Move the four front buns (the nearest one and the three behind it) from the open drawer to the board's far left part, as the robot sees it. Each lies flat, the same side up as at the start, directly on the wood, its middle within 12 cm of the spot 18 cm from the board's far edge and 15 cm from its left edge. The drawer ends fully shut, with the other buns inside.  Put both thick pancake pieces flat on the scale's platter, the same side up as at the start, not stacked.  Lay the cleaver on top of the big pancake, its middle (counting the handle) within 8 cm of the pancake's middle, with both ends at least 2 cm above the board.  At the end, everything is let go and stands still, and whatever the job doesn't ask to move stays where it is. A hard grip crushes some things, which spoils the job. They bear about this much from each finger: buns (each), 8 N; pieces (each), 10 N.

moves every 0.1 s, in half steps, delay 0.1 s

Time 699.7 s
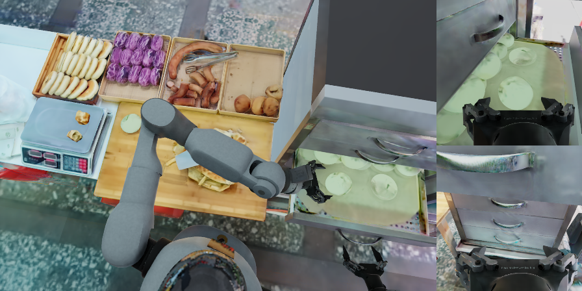C570 R627772249503556583600497499102e552743139 L596732296583554511513500401094e455682335

L512508498e512468498
L511506499
L510508497
L510506497
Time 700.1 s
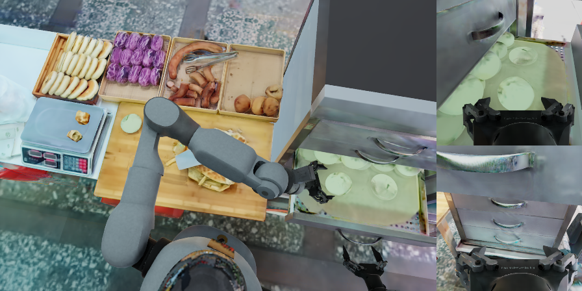C570 R627772249503556583600497499102e552743139 L599734296583554511513500401094e457679334

L510506497
L506504499e506486499
L503502496e504484498
hold
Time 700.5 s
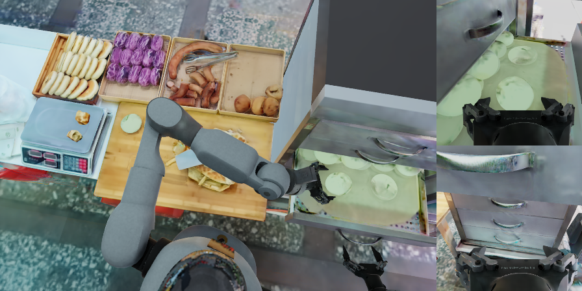C570 R627772249503556583600497499102e552743139 L600735295583554511513500401094e459678334

hold
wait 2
L509514500
L516526501
L514526501
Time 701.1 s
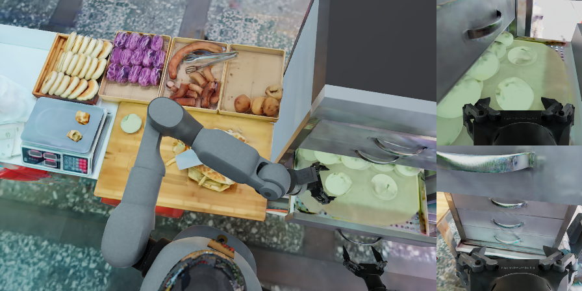C570 R627772249503556583600497499102e552743139 L601735295584554510512500401094e459678334

L513520502
L514516504
L511518503
L510512502
